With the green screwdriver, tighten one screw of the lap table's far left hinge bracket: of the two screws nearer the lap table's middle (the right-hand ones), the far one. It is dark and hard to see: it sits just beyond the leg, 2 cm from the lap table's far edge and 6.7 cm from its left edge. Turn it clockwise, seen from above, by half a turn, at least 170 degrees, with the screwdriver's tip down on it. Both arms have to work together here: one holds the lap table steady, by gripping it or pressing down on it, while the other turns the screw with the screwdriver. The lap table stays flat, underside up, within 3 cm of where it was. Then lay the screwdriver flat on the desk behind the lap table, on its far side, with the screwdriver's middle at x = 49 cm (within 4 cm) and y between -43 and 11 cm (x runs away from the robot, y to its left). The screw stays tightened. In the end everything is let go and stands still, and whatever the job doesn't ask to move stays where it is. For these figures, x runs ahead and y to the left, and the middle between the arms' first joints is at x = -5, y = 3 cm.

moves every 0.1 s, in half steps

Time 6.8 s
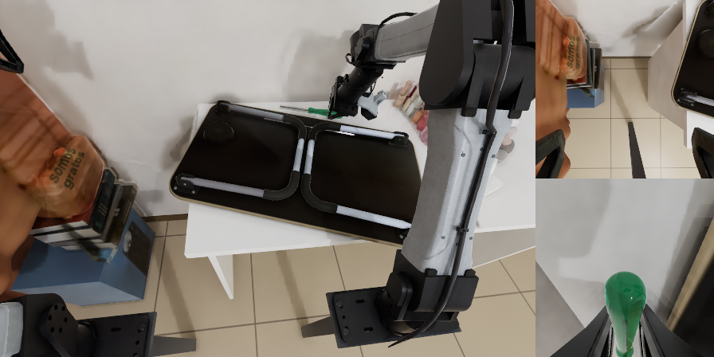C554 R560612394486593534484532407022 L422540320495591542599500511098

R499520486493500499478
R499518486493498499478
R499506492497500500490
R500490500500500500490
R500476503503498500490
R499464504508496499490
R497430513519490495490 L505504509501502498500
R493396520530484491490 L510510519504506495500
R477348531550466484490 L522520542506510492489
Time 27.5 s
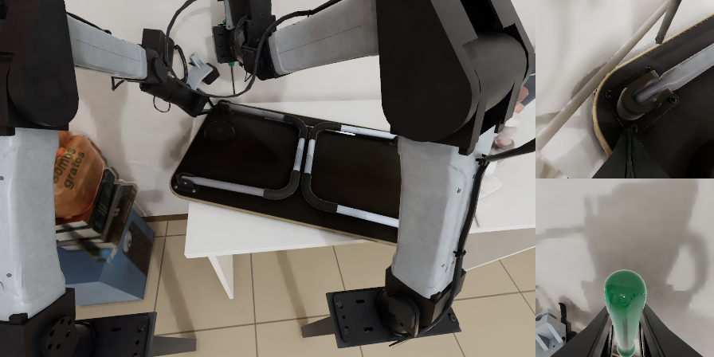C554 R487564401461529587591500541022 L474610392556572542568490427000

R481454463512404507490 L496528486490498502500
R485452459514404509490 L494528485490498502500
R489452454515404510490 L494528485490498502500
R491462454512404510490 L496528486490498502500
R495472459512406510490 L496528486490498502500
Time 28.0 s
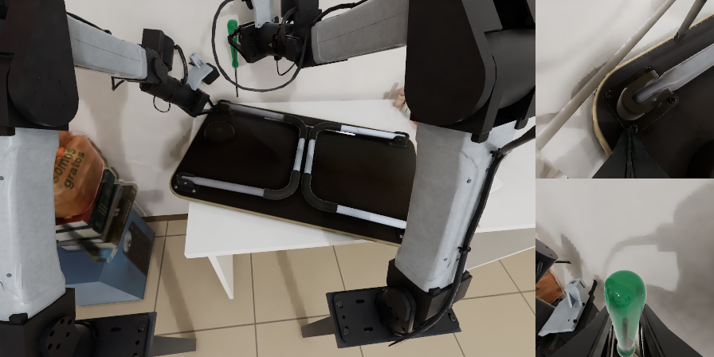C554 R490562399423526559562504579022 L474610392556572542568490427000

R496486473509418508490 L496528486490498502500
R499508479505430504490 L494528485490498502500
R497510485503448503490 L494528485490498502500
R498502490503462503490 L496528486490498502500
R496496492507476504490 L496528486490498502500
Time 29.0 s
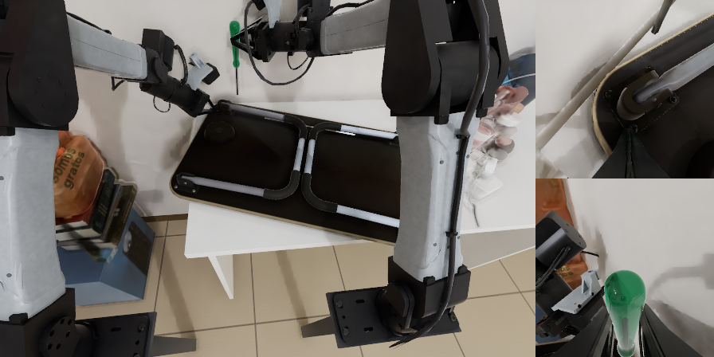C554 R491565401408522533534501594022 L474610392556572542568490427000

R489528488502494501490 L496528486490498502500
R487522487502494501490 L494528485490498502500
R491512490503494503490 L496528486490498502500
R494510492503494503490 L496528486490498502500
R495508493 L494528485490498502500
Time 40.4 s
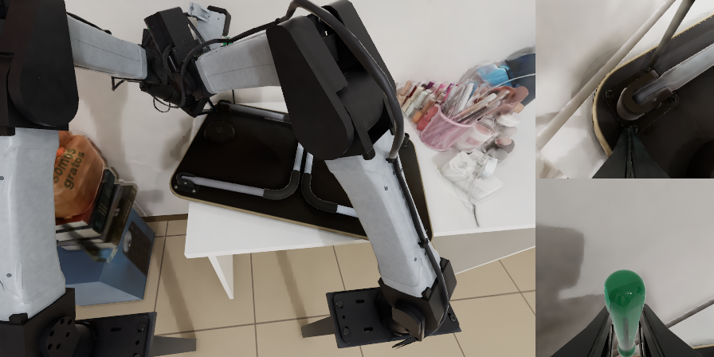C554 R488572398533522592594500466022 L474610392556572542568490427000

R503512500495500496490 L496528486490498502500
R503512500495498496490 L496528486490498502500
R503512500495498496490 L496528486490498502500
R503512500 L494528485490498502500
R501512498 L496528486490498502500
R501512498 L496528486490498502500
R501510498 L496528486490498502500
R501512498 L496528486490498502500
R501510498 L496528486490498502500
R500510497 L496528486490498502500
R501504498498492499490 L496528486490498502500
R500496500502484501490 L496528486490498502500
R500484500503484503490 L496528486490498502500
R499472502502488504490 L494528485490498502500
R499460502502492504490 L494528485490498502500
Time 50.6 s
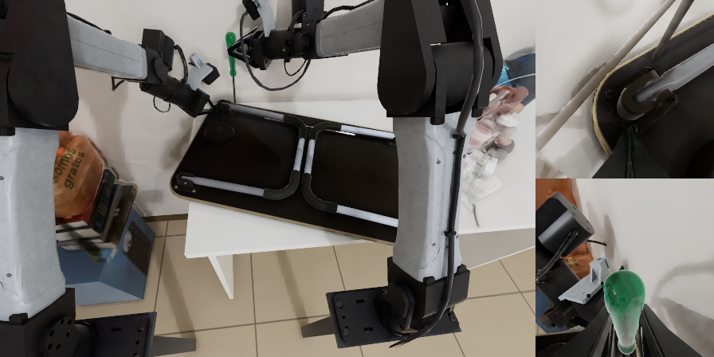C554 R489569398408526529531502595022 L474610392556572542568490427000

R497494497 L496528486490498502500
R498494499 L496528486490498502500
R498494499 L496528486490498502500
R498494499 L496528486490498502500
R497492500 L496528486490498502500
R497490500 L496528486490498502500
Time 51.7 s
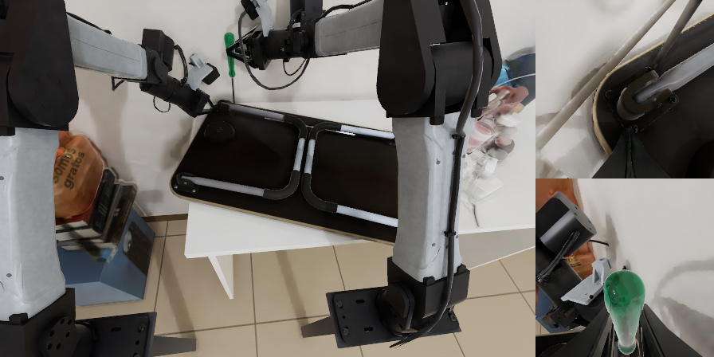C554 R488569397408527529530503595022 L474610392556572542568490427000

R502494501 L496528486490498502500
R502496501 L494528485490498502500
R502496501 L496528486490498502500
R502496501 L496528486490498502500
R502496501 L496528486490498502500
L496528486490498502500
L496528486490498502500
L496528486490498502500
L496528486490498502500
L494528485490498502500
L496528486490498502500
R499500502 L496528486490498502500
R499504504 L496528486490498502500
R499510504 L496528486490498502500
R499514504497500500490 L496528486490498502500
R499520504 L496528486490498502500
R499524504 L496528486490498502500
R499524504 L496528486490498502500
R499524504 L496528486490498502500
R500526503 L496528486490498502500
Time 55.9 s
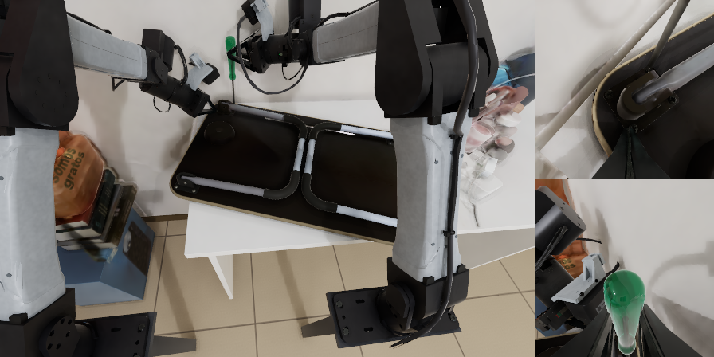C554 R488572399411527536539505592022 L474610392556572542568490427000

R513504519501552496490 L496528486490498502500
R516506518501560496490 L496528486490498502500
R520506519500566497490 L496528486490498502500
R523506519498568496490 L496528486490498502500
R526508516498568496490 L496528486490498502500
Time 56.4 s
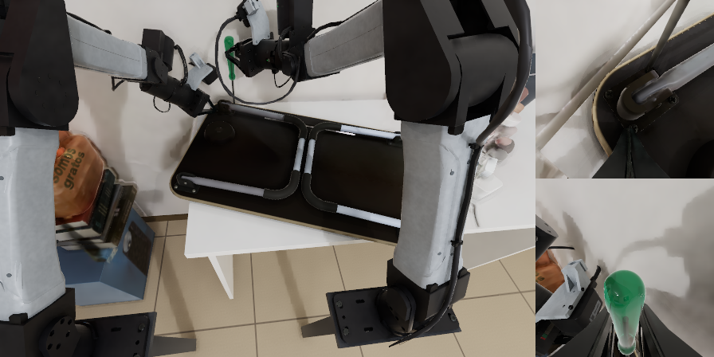C554 R488572399424528559562504578022 L474610392556572542568490427000

R527510515498568496490 L496528486490498502500
R532512511498568496490 L496528486490498502500
R534512510498568496490 L496528486490498502500
R536514507497568495490 L496528486490498502500
R536516504497566495490 L496528486490498502500
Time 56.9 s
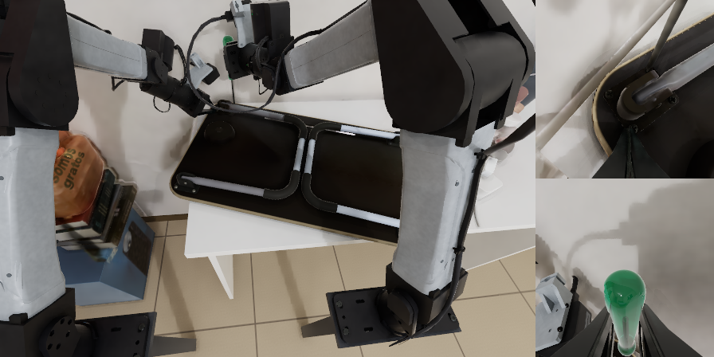C554 R487572399448529581585502553022 L474610392556572542568490427000

R538516501497566495490 L496528486490498502500
R541518498497566495490 L496528486490498502500
R542518496497566495490 L496528486490498502500
R539520496495566493490 L496528486490498502500
R538520498495566493490 L494528485490498502500
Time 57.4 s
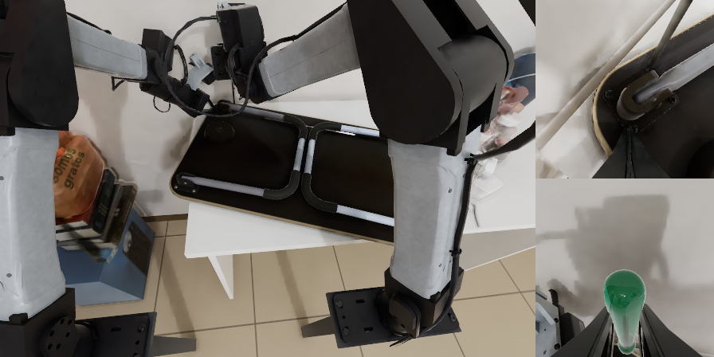C554 R488572398477528593597501524022 L474610392556572542568490427000

R534520497495564491490 L496528486490498502500
R532520496495562491490 L496528486490498502500
R526520493495554491490 L496528486490498502500
R522518495496548492490 L496528486490498502500
R514516496497534495490 L496528486490498502500
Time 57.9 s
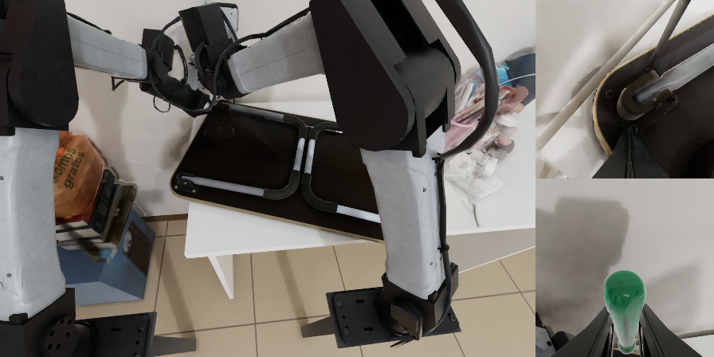C554 R487572398504528596600499496022 L474610392556572542568490427000

R505514497497524495490 L496528486490498502500
R507500498501516498490 L496528486490498502500
R507486498503512503490 L496528486490498502500
R508474496506510505490 L496528486490498502500
R508464496508508506490 L494528485490498502500
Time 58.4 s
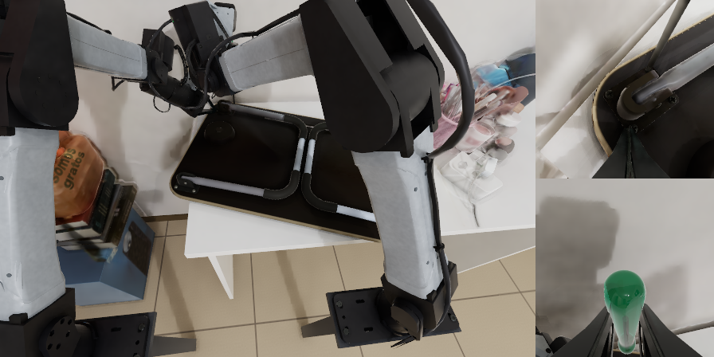C554 R487572398510528595599499490022 L474610392556572542568490427000

R508448496511508506490 L496528486490498502500
R509434495512506507490 L496528486490498502500
R511422493512506510490 L496528486490498502500
R512408492515506513490 L496528486490498502500
R513402490515506513490 L496528486490498502500
R513396490517506514490 L496528486490498502500
R512402492517506514490 L496528486490498502500
R511414493517506511490 L496528486490498502500
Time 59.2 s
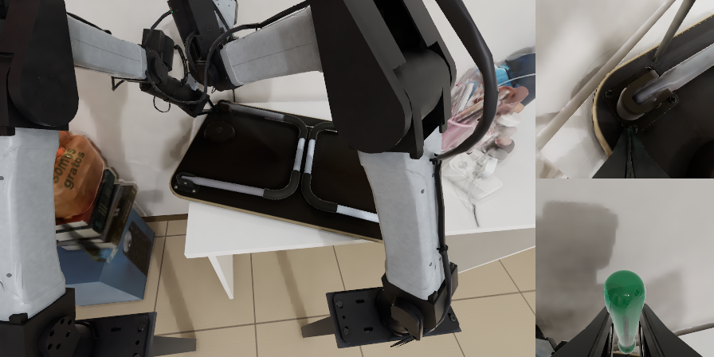C554 R488568398510528596599501490022 L474610392556572542568490427000

R508424494515506510490 L496528486490498502500
R507428495514506511490 L496528486490498502500
R507428495514506511490 L496528486490498502500
R507426495514506511490 L494528485490498502500
R504430495514504511490 L496528486490498502500
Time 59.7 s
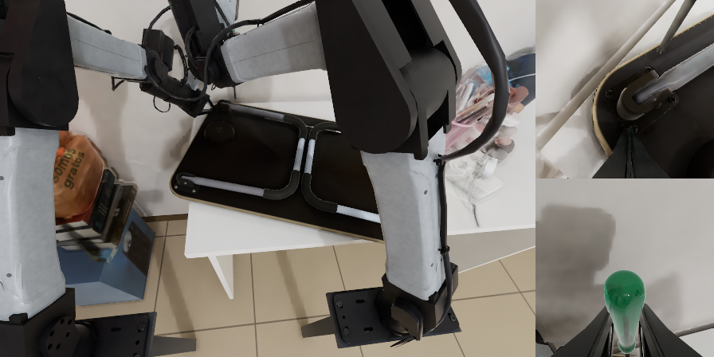C554 R489564398511526596599502488022 L474610392556572542568490427000

R503444497512502510490 L496528486490498502500
R498470499508502506490 L496528486490498502500
R497496500 L496528486490498502500
R496512502 L496528486490498502500
R496516502 L494528485490498502500
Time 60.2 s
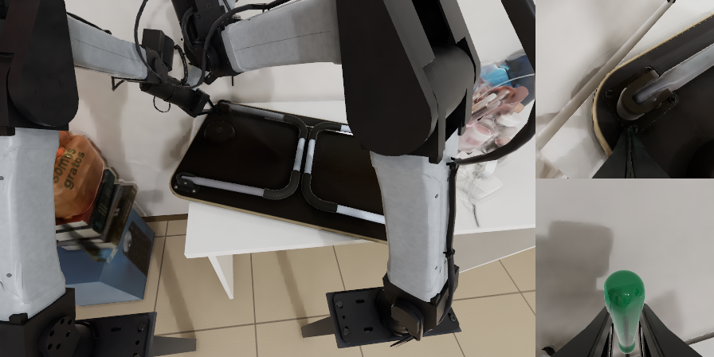C554 R489556397512521597599506487022 L474610392556572542568490427000

R497516503 L496528486490498502500
R497516503 L496528486490498502500
R497516503 L496528486490498502500
R497518503 L496528486490498502500
R499518502 L496528486490498502500
R499518502 L496528486490498502500
R499516502 L496528486490498502500
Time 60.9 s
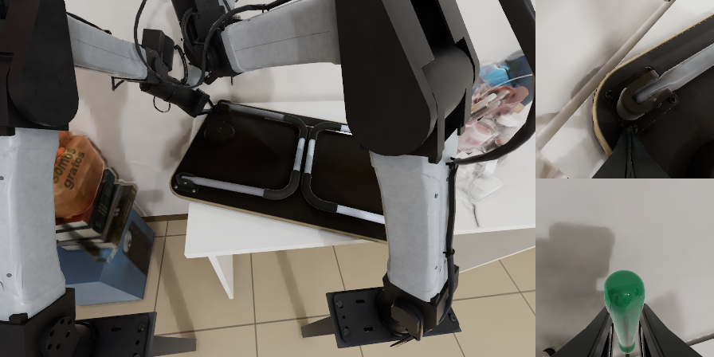C554 R489556397512521597599507487022 L474610392556572542568490427000

R499516502 L496528486490498502500
R500512500 L496528486490498502500
R500506500 L496528486490498502500
L496528486490498502500
L496528486490498502500
R507490498500498503490 L496528486490498502500
R513476497501496506490 L496528486490498502500
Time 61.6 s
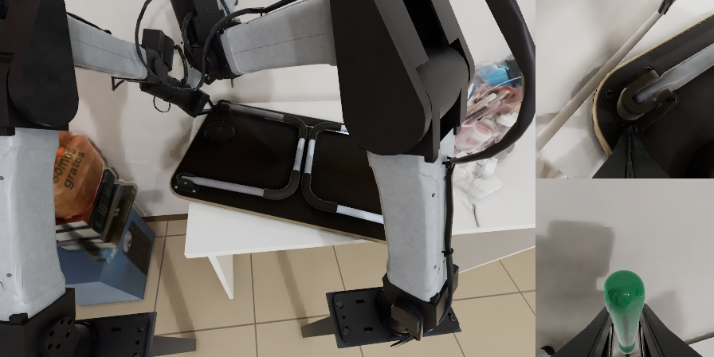C554 R489558397511522597599506487022 L474610392556572542568490427000

R533454498500494516490 L496528486490498502500
R549428497501492524490 L496528486490498502500
R588410503495496540490 L496528486490498502500
R615398505491498552490 L496528486490498502500
R634436510476504563490 L496528486490498502500
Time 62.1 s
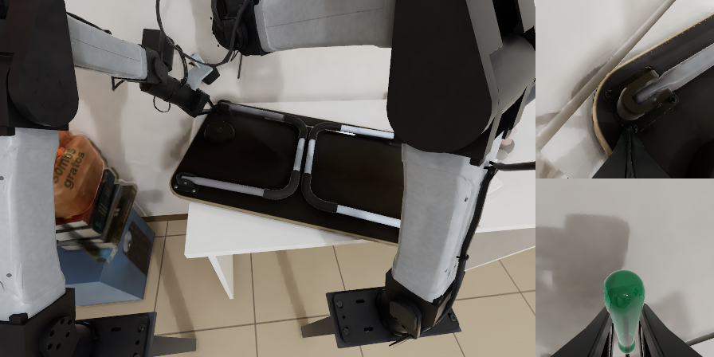C554 R502550400506527596596524487022 L474610392556572542568490427000

R640488510461508569490 L496528486490498502500
R631546505447512570490 L496528486490498502500
R619578497439516574490 L496528486490498502500
R605584483436524577490 L496528486490498502500
R596584475438532578490 L496528486490498502500
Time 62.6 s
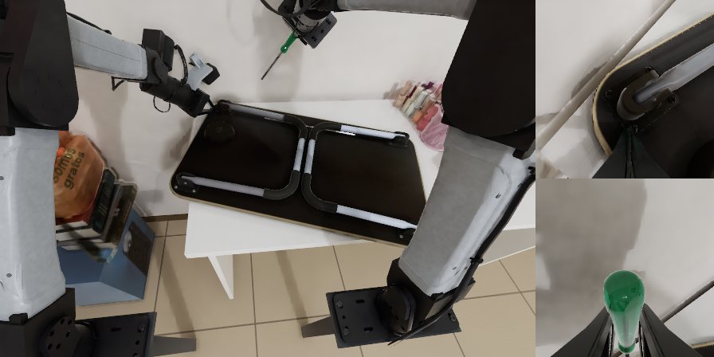C554 R532558404504556583575554461022 L474610392556572542568490427000

R585594469436538577490 L496528486490498502500
R579614464432542576490 L496528486490498502500
R573624456430548575490 L496528486490498502500
R568622453432552573490 L494528485490498502500
R558614452435556568490 L494528485490498502500
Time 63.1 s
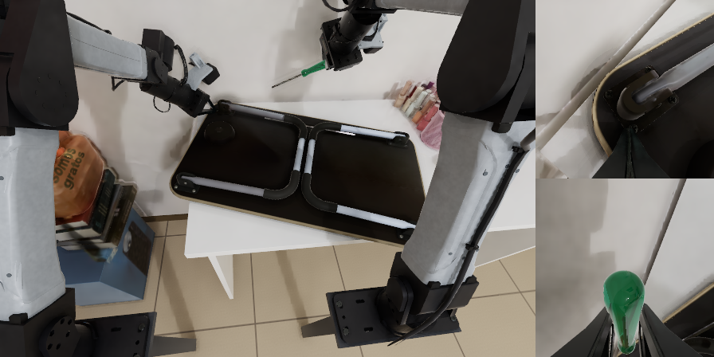C554 R551579401495582557529555422022 L474610392556572542568490427000

R553610455441556565490 L496528486490498502500
R541606464450550554490 L496528486490498502500
R531604472456544544490 L496528486490498502500
R518590481469530531490 L496528486490498502500
R508576491478520521490 L496528486490498502500
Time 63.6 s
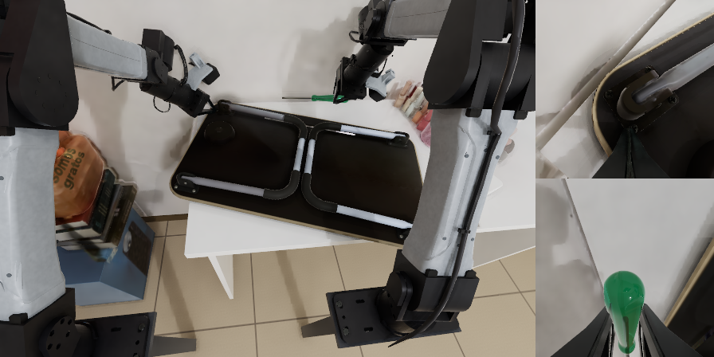C554 R561602397486592535490534407022 L474610392556572542568490427000

R498556493487510513490 L496528486490498502500
R494546495491504508490 L496528486490498502500
R495534493493502505490 L496528486490498502500
R496528486492500504490 L496528486490498502500
R496522483492500504490 L496528486490498502500
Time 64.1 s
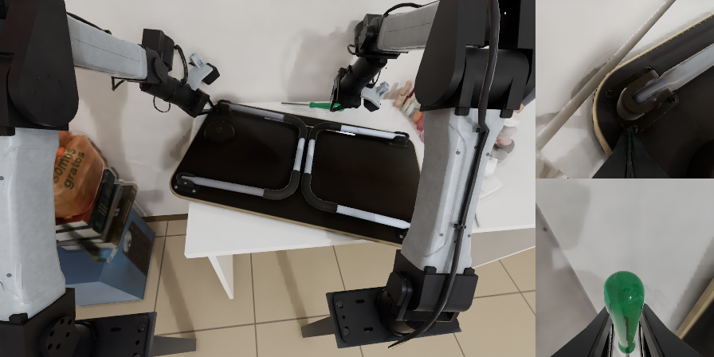C554 R561608398485593534486532406022 L474610392556572542568490427000

R495518481490498502490 L496528486490498502500
R495516481490498502490 L494528485490498502500
R495514481490498502490 L496528486490498502500
R495514481490498502490 L496528486490498502500
R495512481490498502490 L496528486490498502500
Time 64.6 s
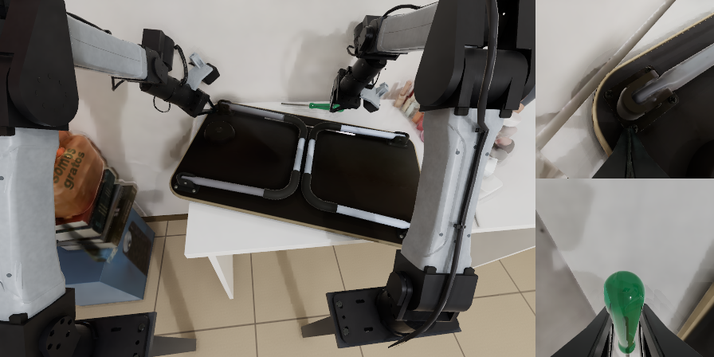C554 R561609398484593534486532406022 L474610392556572542568490427000

R495512481490498502490 L496528486490498502500
R497510482492498504490 L496528486490498502500
R497506487493500502490 L496528486490498502500
R499504492 L496528486490498502500
R501502496 L496528486490498502500
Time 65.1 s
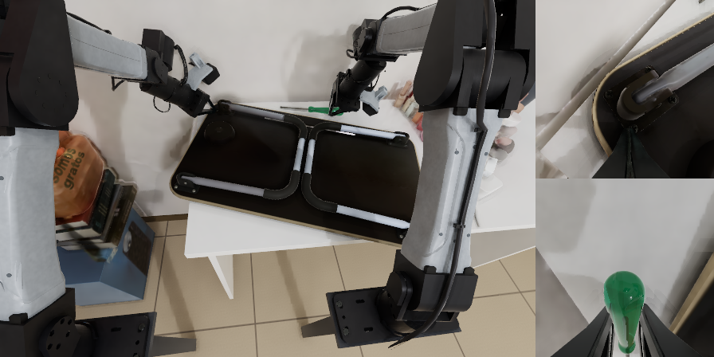C554 R561610396483594530486528405022 L474610392556572542568490427000

L496528486490498502500
L496528486490498502500
L494528485490498502500
L496528486490498502500
L496528486490498502500
R502496501503500500514 L495520488492498504500
R502494501503500500510 L495512491493498502500
R500488503503500500515 L495498493496498502500
R501478506506500499505 L497484495500498503500
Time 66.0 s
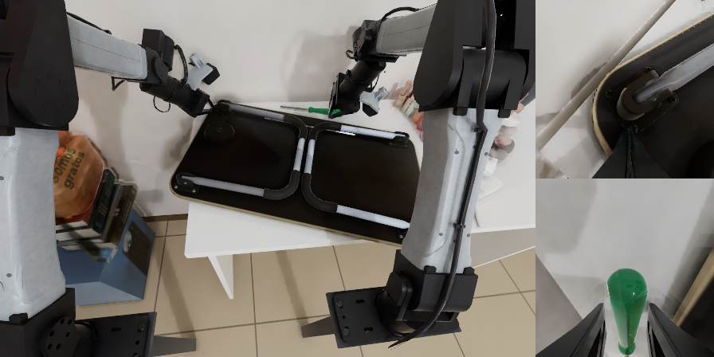C554 R560611395483594530486527405035 L474610392556572542568490427000

R502462510510500500507 L497466495503498503500
R503444513514500499500 L497448495506498502500
R504422511518500500500 L498434493510498500515
R504402511523500498500 L503418497515500497515
R509388505527500499500 L507408501519502495526
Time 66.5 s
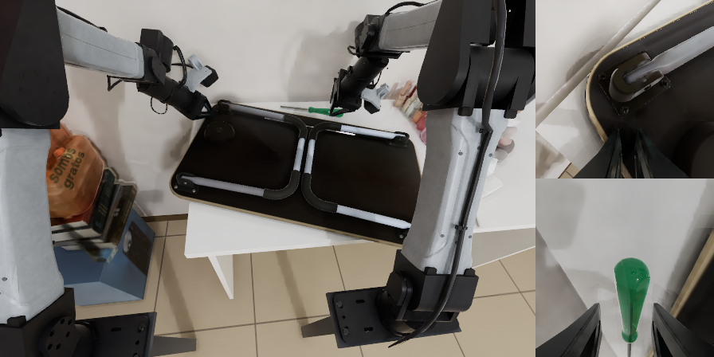C554 R560606395483593533486530406040 L472610387552575540570490429017

R511388499527500499500 L508400509524502494515
R514412493523500498500 L512400517525504492520
R515432497517500498500 L515398526529504490513
R514448499515498497500 L518394531532504490507
R510458500513498497500 L521386538536506488500
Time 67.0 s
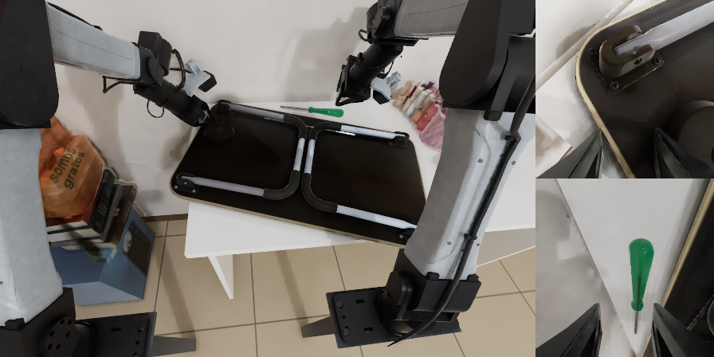C554 R562597393483591538485536408040 L471611383549579538571489431041

R507458501513498497500 L520386542536506488500
R506454508514498499500 L519386547536506485500
R506454508514498499500 L520386545536506485500
R506456508514498499500 L520386545536506485500
R506456508514498499500 L521386546536506485500
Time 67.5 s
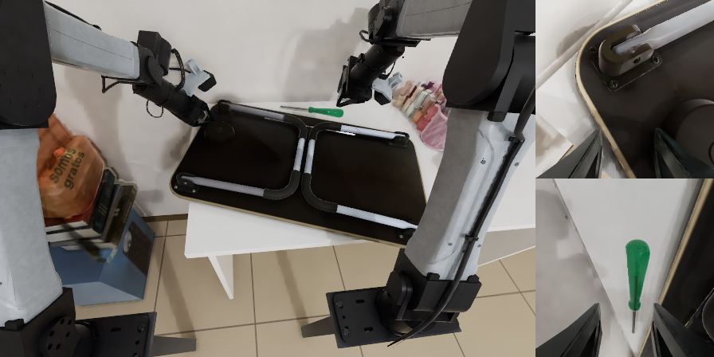C554 R562596393483590539486537408040 L471610383549578538571489430041

R504460508513498497500 L521390543534506487500
R504474508508498499500 L520406542531506487500
R502492504 L515432536525504492500
R500506500 L508464525515502494500
R500506500 L504492511507500498500
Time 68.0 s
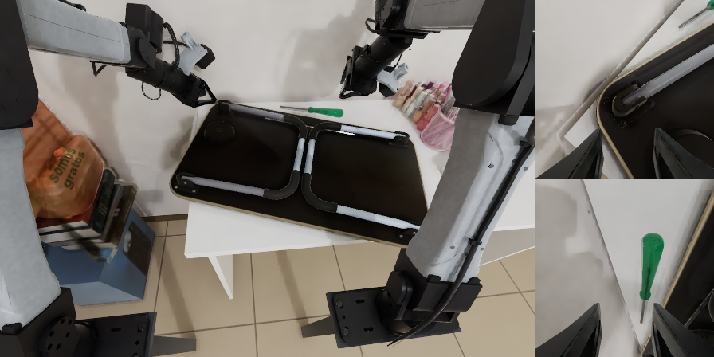C554 R563591394483588544487542410040 L473596389554569548569496427041

R499506502 L499504502
R500506500 L498508499
R500506500 L498510496
R499506502 L498510496
R500506500 L498512496
R500506500 L498510496
R500506500 L497510495
R500506500 L497510495
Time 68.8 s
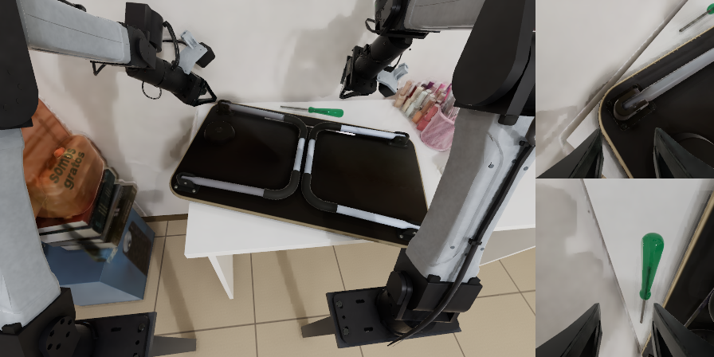C554 R563591394483588544487542410040 L473596389555568549569497428041

R500506500 L498510496
R500506500 L498504499
R500506500
R500504500
hold
hold
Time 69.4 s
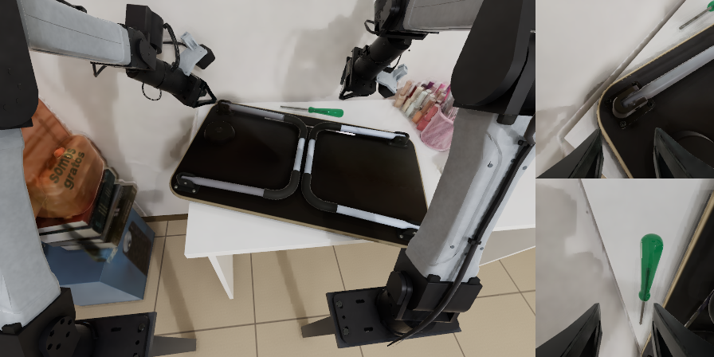C554 R563592394483588544487542410040 L473597389554569548569496428041

hold
hold
hold
hold
hold
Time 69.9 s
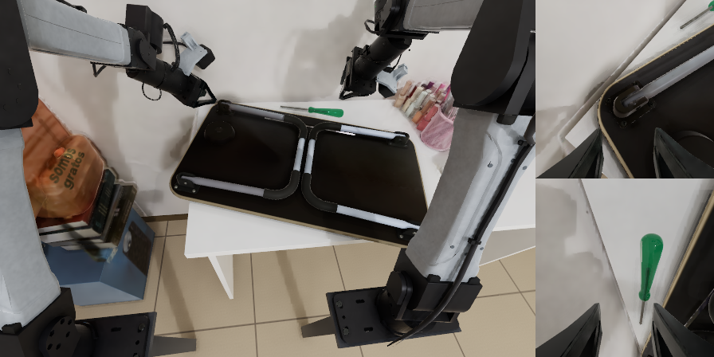C554 R563592394483588543487542410040 L473597389554569548569497428041

hold
hold
hold
hold
hold
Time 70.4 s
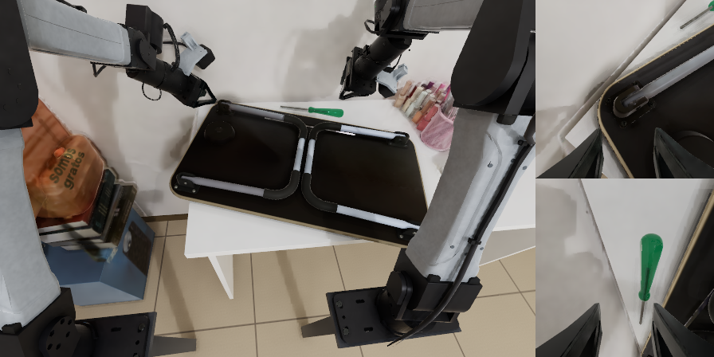C554 R563592394483588543487542410040 L473597389554569548569497428041

done
